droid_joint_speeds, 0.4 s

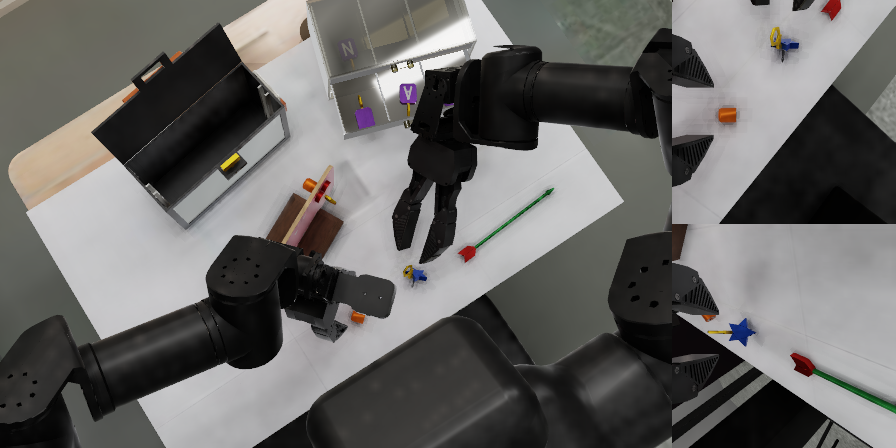R joints -43 -52 83 -79 150 -2 -72, 225 -170 60, -56 62 -55, -82 -30 49, 39. L joints -67 25 -111 -112 0 39 -54, 211 -32 54, -18 -17 -97, -65 76 -1, 46. Camera 145 22 1338, 14 -9 -99, -54 -84 0

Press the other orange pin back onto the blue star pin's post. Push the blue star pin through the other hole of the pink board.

[0.00, 0.00, 0.00, 0.00, 0.00, 0.00, 0.00, 0.63, 0.00, -0.01, 0.00, 0.02, 0.00, 0.00, 0.00, 0.57]
